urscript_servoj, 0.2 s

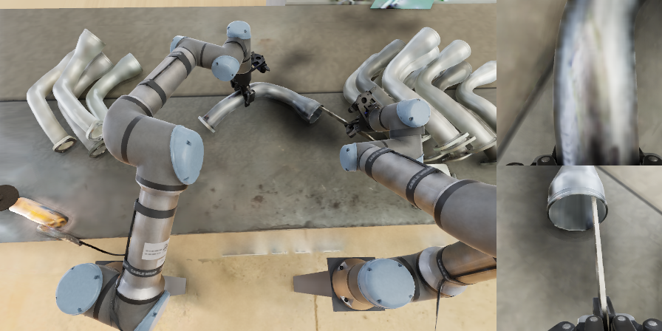R joints -83 -98 -130 -15 97 -36, 538 -418 115, 43 18 -89, 66 -73 17, 6. L joints -109 -144 -51 -80 86 35, 700 -25 56, -11 -4 -99, -81 -57 11, 58. Camera 1 -22 970, 40 -2 -91, -2 -100 2
servoj([-1.4438, -1.7162, -2.2758, -0.2555, 1.6944, -0.6278]) # right
rq_move(237) # right
servoj([-1.9091, -2.5057, -0.8985, -1.4016, 1.4964, 0.6175]) # left
rq_move(86) # left

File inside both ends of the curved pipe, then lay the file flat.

servoj([-1.5012, -1.7851, -2.2367, -0.2502, 1.7431, -0.6671]) # right
rq_move(255) # right
rq_move(204) # left
